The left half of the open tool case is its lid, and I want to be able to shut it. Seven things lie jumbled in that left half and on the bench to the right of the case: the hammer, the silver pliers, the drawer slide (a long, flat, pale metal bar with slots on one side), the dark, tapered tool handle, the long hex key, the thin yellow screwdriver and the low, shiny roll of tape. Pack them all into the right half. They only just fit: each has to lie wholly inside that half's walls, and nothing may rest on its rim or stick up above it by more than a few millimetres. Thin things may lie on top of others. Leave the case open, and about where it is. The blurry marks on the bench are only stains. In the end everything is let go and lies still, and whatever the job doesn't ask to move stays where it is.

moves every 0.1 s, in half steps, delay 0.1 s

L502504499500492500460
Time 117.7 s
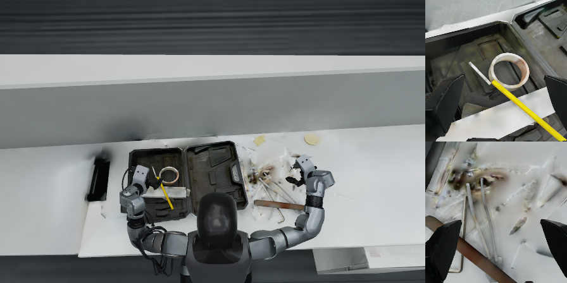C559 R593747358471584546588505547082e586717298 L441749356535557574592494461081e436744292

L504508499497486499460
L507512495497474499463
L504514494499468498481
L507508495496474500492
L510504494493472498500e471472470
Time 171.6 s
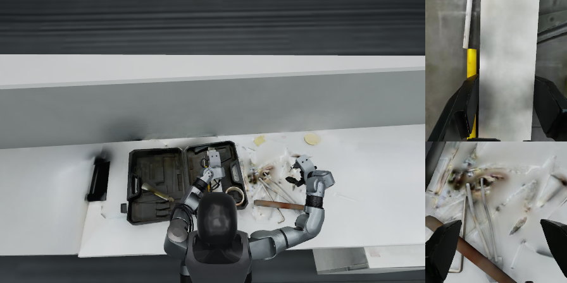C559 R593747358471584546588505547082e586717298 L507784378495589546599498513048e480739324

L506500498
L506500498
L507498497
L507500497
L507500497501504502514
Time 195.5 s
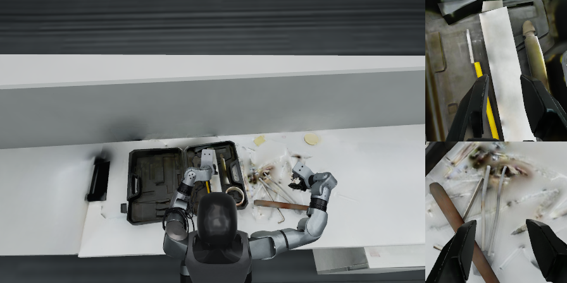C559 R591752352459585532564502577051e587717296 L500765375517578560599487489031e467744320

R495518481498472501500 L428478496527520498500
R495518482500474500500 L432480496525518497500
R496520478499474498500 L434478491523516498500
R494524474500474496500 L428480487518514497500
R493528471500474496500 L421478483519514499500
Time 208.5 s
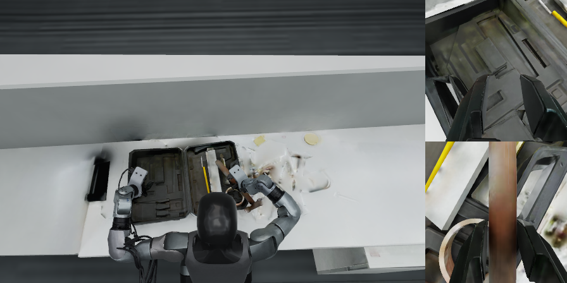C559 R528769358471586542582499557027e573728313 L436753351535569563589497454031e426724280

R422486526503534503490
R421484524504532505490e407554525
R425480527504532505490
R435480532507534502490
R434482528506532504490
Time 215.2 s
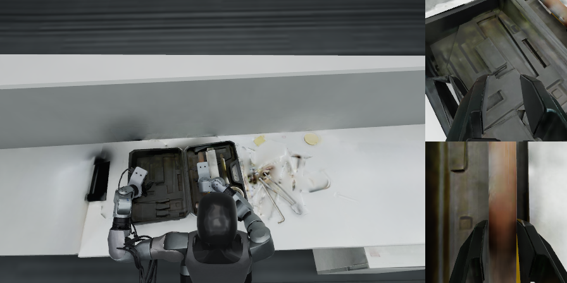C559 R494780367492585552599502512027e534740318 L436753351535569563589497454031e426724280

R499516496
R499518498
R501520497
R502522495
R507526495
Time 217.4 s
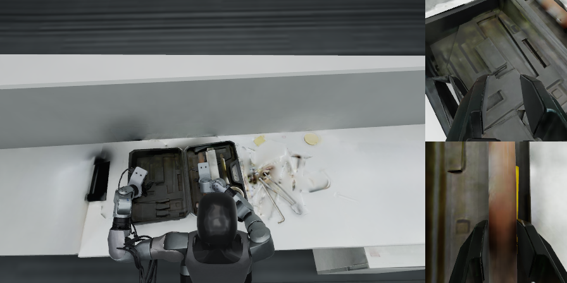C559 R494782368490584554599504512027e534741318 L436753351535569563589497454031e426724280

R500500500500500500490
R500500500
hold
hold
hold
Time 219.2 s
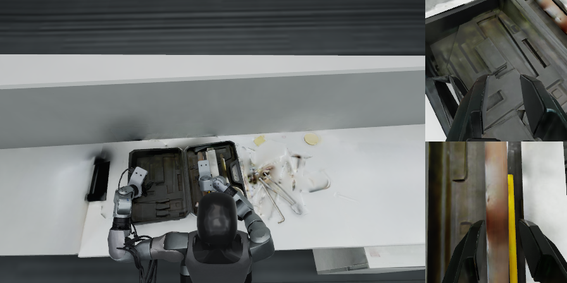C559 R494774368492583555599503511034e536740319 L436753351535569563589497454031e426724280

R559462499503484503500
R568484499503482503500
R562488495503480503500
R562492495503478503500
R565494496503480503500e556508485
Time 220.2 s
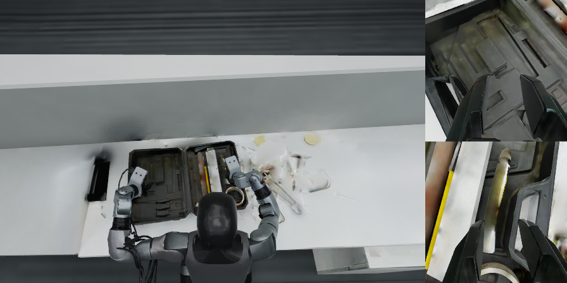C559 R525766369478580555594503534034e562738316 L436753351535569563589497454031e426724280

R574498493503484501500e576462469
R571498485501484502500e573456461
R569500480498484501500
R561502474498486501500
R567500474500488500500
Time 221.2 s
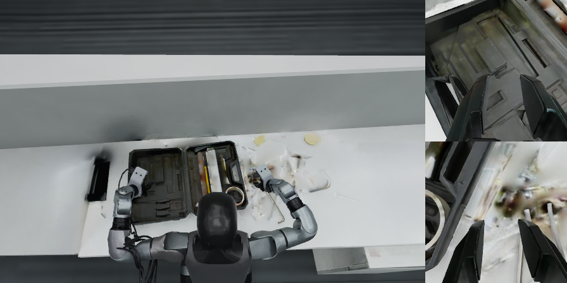C559 R557768358468583546585504552034e586722297 L436753351535569563589497454031e426724280

R572492476501490497500
R577492477501490497500
R578492479502490495500
R578496481502490495500
R581500482502490495500
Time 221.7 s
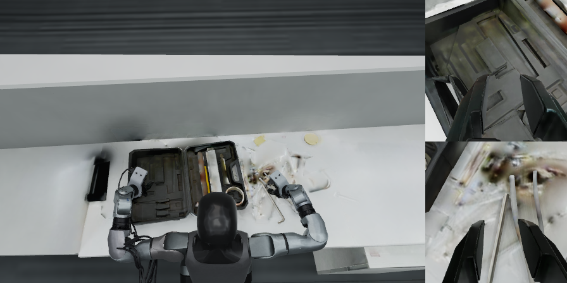C559 R572769350465584540580505560034e589715289 L436753351535569563589497454031e426724280

R579504482502492495500
R560500490504494494500
R552504491502496495500
R548510490500496496500
R550514489
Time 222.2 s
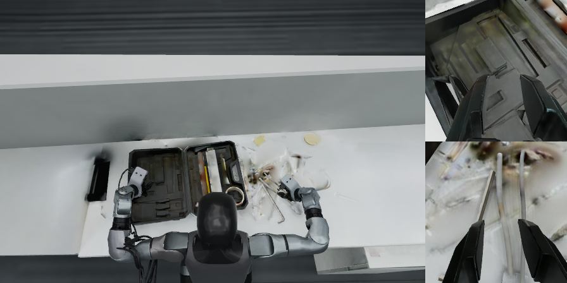C559 R583770347462584539575503566034e589714286 L436753351535569563589497454031e426724280

R544510492500500494500
R538508492500500494500
R533506491
R531506492499500496500
R531506492
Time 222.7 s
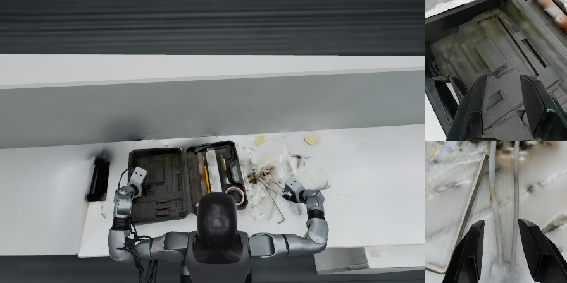C559 R588773346462584538573502568034e589717287 L436753351535569563589497454031e426724280

R531506492
R531504490499502496500
R525500493
R519498495
R516498496
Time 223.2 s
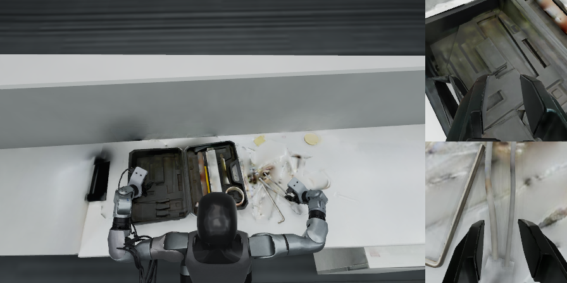C559 R591774345462584537572502569034e589719288 L436753351535569563589497454031e426724280

R516498496
R516498496
R516498496
R516498496
R515498494
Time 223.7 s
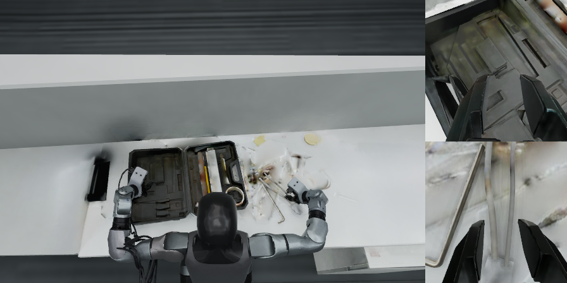C559 R591774345461584537572502569034e589719288 L436753351535569563589497454031e426724280

R515498494
R514498497
R516498496
R515498494
R515498494
R515498494
R518498495
R516498496
R515498494
R515498494
R515498494
R518498495
R516496496
R516496496
R515498494
R515498494
R515498494
R519504493499504496519
R521508492499504496519
R522510491499504496510
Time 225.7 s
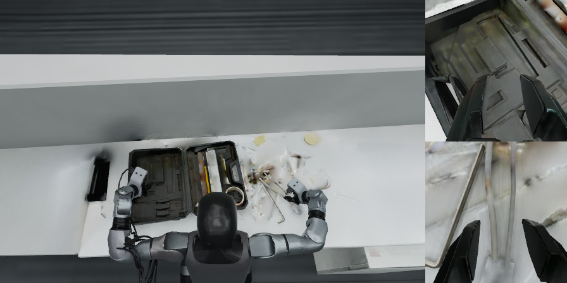C559 R591775345461584538572503569047e589720288 L436753351535569563589497454031e426724280

R522510491
R521512492
R520510490
R520510490501506497500
R519512493
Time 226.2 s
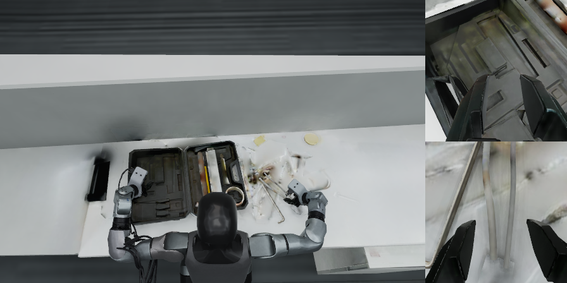C559 R592778345461584537572502569052e588722289 L436753351535569563589497454031e426724280

R519512493499506498500
R519512495499504496500
R519514493499504496500
R518514491499504496500
R518514491499504496500
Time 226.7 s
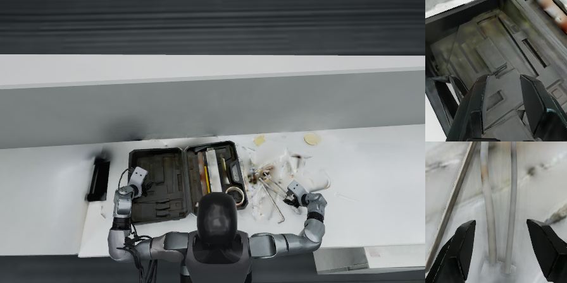C559 R592781345461584538573502569052e588724289 L436753351535569563589497454031e426724280

R517514494499504496500
R517512494499504496500
R519512493498504494500
R517514494498504494500
R516514492499504496500
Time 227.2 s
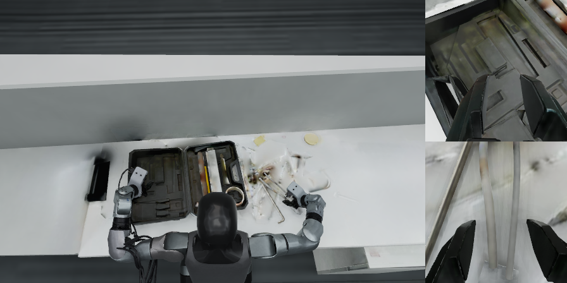C559 R592784345461584538572502569052e587726290 L436753351535569563589497454031e426724280

R518508491
R519502493
R517500494
R514500492
R514500492
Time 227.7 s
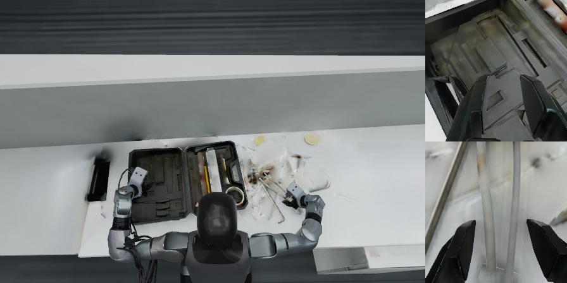C559 R592785345461584539573502569052e586728290 L436753351535569563589497454031e426724280

R514500492
R515500490497504497500
R515500490497504497500
R516500492497504497500
R516500492497504497500
R516500492497504497500
R515500490497504497500
R516500492499504496500
R516500492499504496500
R516500492499506496500
R515500490497504497500
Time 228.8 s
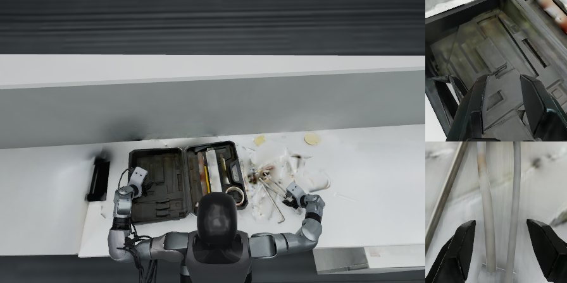C559 R592785345461584538572502569052e586728291 L436753351535569563589497454031e426724280

R514500492
R516500492497506497500
R517500489497506497500
R517500489497504497500
R516500492
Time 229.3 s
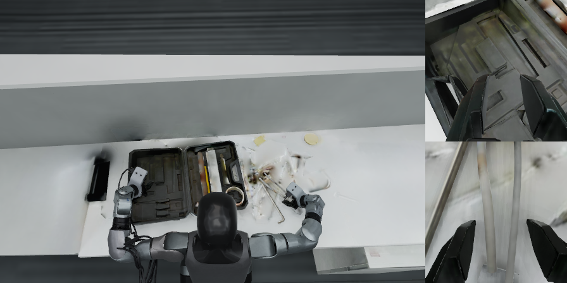C559 R592785345462584538572502569052e586728291 L436753351535569563589497454031e426724280

R516500492
R515500490
R515500490
R516500492
R516500492
R516500492
R515500490499504496460
R515500490499504498460
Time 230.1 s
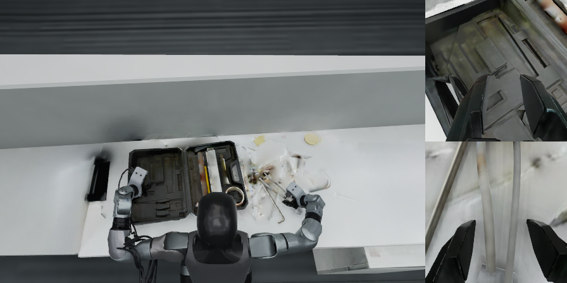C559 R592785345462584538572502569045e586728291 L436753351535569563589497454031e426724280

R514498492499504498463
R514498492499506498471
R514500492499506498471
R514498492497506499471
R514500492
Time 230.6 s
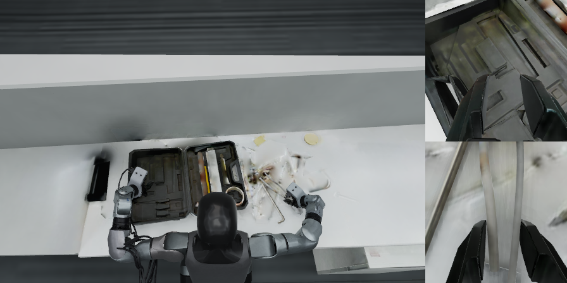C559 R592785345462584538572502569030e586727290 L436753351535569563589497454031e426724280

R514500492
R514498492
R514498492
R514498492
R514500492
R515498494
R514498492
R514500492
R514498492
R516498492
R514500492
R516500492
R514498492
R514498492
R514500492
R516500492
R516498492
R514498492
R514498492
R515498494
R514500492
R516500492
R514498492
R514498492
R514484492
R516468492499506498490
R509426496501506497490
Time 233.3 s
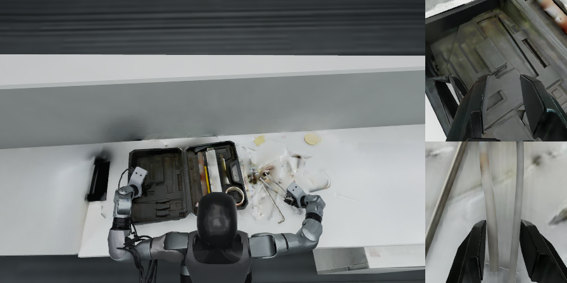C559 R593785344462585537573503568030e587726290 L436753351535569563589497454031e426724280

R502390506504508499490
R470404518505510502490
R437440526505512507490
R427462526505512507490
R430474525503514503490
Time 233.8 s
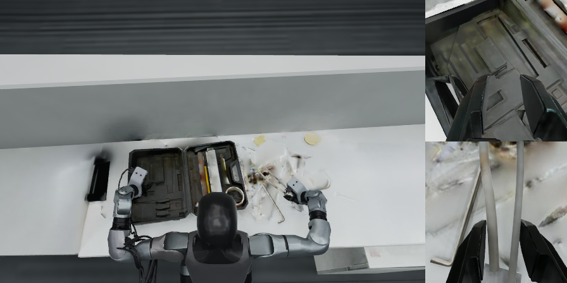C559 R587770345463584539576503565030e589714286 L436753351535569563589497454031e426724280

R430480523503514503490
R428486524503514503490
R428486524504514500490
R428488524503512501490
R428492519501512502490
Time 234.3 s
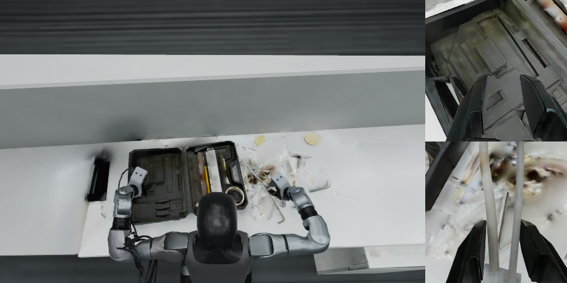C559 R569767350464582544581504558030e589713287 L436753351535569563589497454031e426724280

R432496518500514500490
R432498513497514499490
R432498513499514498490
R433498511497514499490
R433500511498514501490
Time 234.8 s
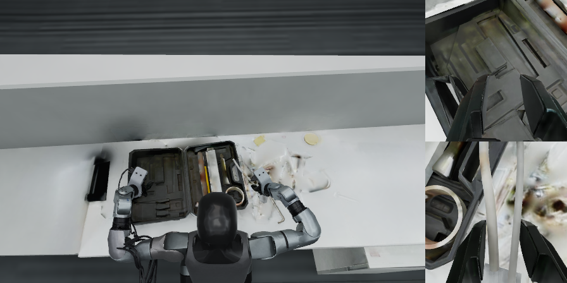C559 R550766354466581548586505551030e586722296 L436753351535569563589497454031e426724280

R434498513498514501490
R432500511498516501490
R434500513497518499490e452542548
R433500511496518501490e449538545
R433500511496516501490
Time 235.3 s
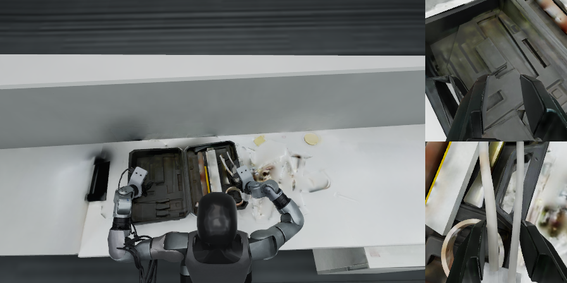C559 R532766357470581550589506544030e576732307 L436753351535569563589497454031e426724280

R434500513497518499490
R430502512496518501490
R432500511496520501490
R443496518499522496490
R440498517499520496490
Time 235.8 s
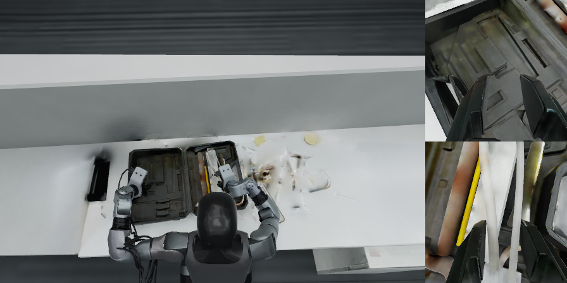C559 R514767358473582551593509535030e559742315 L436753351535569563589497454031e426724280

R435502514497520497490
R430506512497518499490
R435508510497518499490
R461506509499514498490
R469508508499510498490
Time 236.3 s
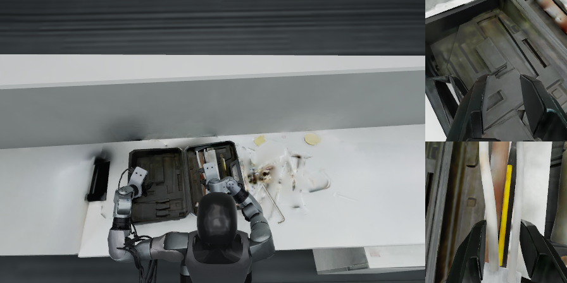C559 R497767360479583551597510523030e543742318 L436753351535569563589497454031e426724280

R467506509500508500490e458500497
R464506507500508500490e457500495
R471504507500506500490
R483502511502506499490
R481502507501506502490
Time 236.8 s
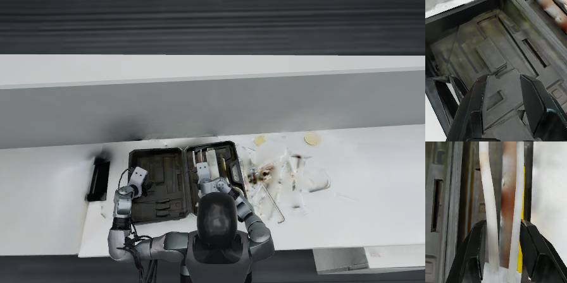C559 R491769361483584551598509517030e535742318 L436753351535569563589497454031e426724280

R480500503
R482500503
R482500503502502499490
R482500503
R485498501
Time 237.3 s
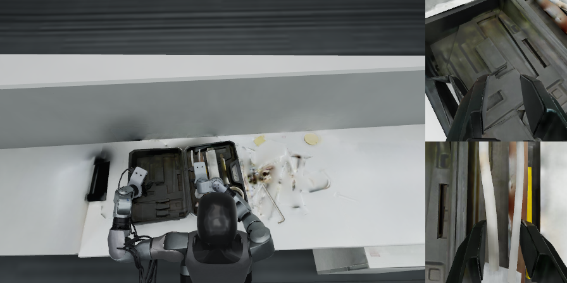C559 R488770362484585551599509514030e532740318 L436753351535569563589497454031e426724280

R493498503
R494496500
R494496500
R494494500
R496494500
R496494500
R496494500
R494494500
R494494500
R496496500
R496496500
R496496500
R496496501
R496496501
R496496501
R496496501
R496496501
hold
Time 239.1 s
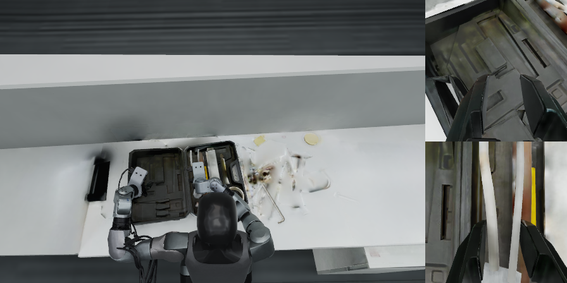C559 R487770362485584552599509514030e531740318 L436753351535569563589497454031e426724280

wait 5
R500506500
R500512500
R502514499
R503520497
R503522497
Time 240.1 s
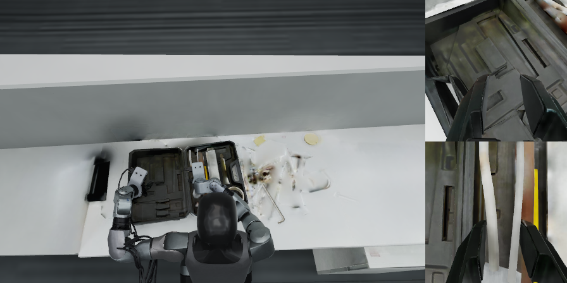C559 R486771362484584552598509515030e531740318 L436753351535569563589497454031e426724280

R504520499
R504518499
R504520499
R506520498
R506520498497500499490
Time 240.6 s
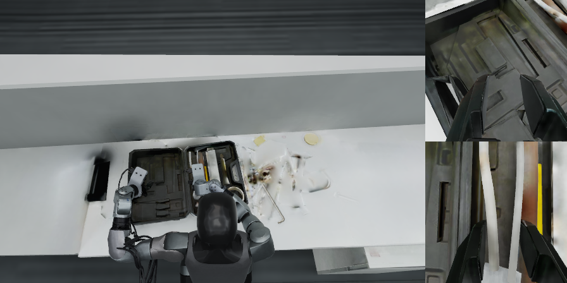C559 R486774362484584552598509515030e531741317 L436753351535569563589497454031e426724280

R504520499
R504520500
R506522500
R506522498
R506520498
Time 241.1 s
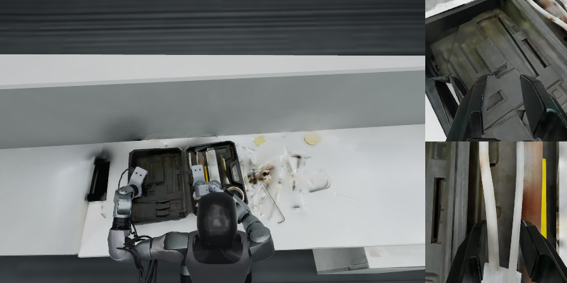C559 R486777362483584552598510516030e532742317 L436753351535569563589497454031e426724280

R506520500
R506520498497500499490
R506520498
R508522499
R508524499
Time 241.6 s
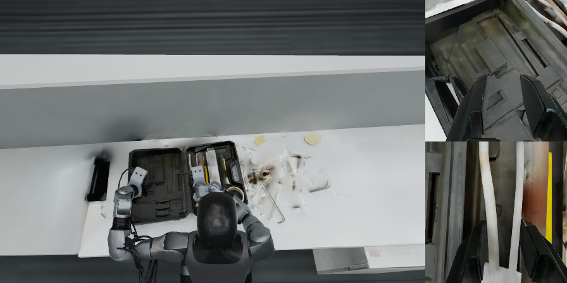C559 R485780362483584552598510517030e532742316 L436753351535569563589497454031e426724280

R508522499
R510524498
R510526498
R510524498
R511526496497500497490
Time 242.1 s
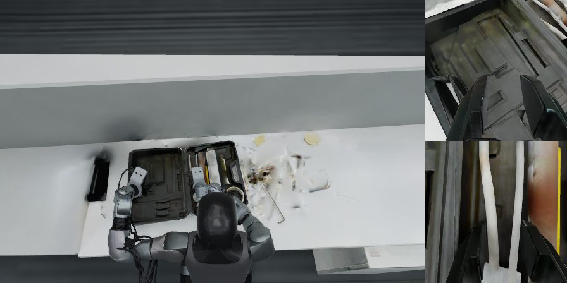C559 R485783362482583552598511517030e532743316 L436753351535569563589497454031e426724280

R500500500500500500490
R500500500
hold
hold
hold
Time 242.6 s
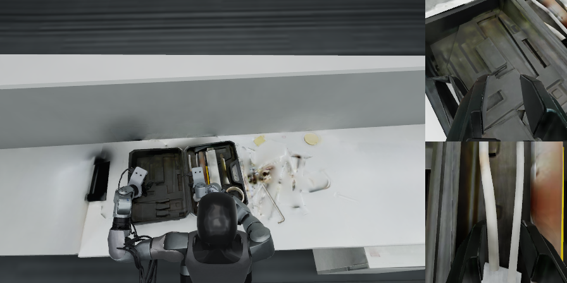C559 R485783362482583552598510517030e532743316 L436753351535569563589497454031e426724280

R502502499498500501514
R502502499498500501506
hold
hold
hold
hold
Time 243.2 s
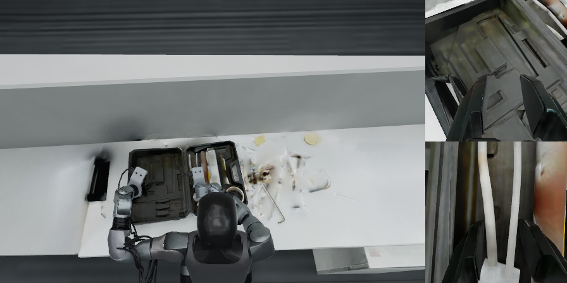C559 R486783363483583553598510517034e532743316 L436753351535569563589497454031e426724280

R499486498
R499468498
R501426497
R506398498502500499500
R536422495508496499500
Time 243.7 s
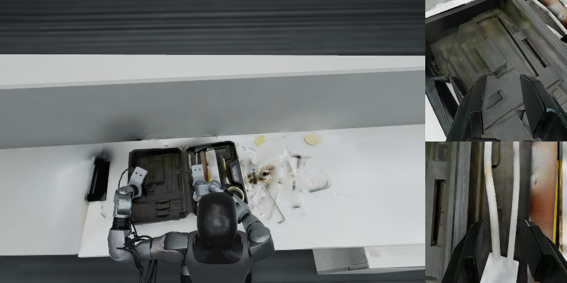C559 R485775363482583553598511517035e533742317 L436753351535569563589497454031e426724280

R565460490513492501500
R577480488517490500500
R571482485520486501500
R571486485520486503500
R574490486519486504500
